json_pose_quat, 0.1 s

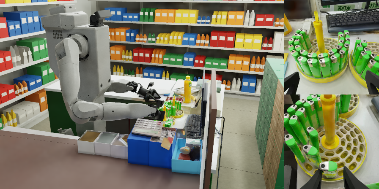R 533 28 73, 8 82 -57, 99 -10 -1, 29. L 445 238 119, 93 -1 -36, -2 -100 -2, 89. Camera 1004 -1660 877, -32 88 -34, 94 34 0
{"right": {"position": [0.533, 0.028, 0.073], "rotation": [0.316, -0.659, -0.590, -0.343], "gripper": 0.029}, "left": {"position": [0.445, 0.238, 0.119], "rotation": [0.002, -0.826, 0.011, -0.564], "gripper": 0.089}}

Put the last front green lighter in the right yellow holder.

{"right": {"position": [0.531, 0.018, 0.094], "rotation": [0.322, -0.653, -0.591, -0.347], "gripper": 0.030}}
